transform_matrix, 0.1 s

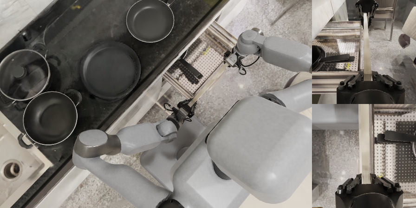R 192 -479 249, 4 0 -100, 100 0 4, 20. L 193 -222 250, 0 -80 -60, -100 0 0, 19. Camera 171 96 1491, 12 -13 -98, -74 -67 0
right matrix: -0.001 0.999 0.041 0.192 1.000 0.001 -0.001 -0.479 -0.001 0.041 -0.999 0.249; gripper: 0.020
left matrix: -0.004 -1.000 0.001 0.193 -0.602 0.002 -0.798 -0.222 0.798 -0.004 -0.602 0.250; gripper: 0.019

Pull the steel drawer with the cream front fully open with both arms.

right matrix: 0.001 0.999 0.035 0.179 1.000 0.000 -0.003 -0.479 -0.003 0.035 -0.999 0.248; gripper: 0.000
left matrix: -0.010 -1.000 -0.006 0.179 -0.602 0.010 -0.798 -0.222 0.798 -0.004 -0.602 0.250; gripper: 0.056
